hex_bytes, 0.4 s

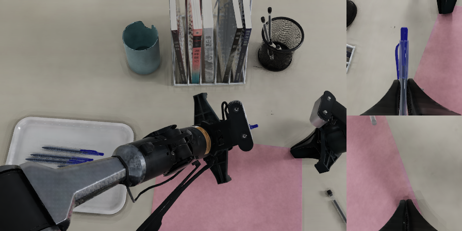R 240 839 287, -69 73 -3, 42 43 80, 0. L 89 771 299, 49 77 41, 26 33 -91, 7. Camera 853, -2 92 40, 100 2 0

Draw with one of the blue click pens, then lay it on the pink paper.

800800800800800800FFF6D77FE7CC68B53798FFFF
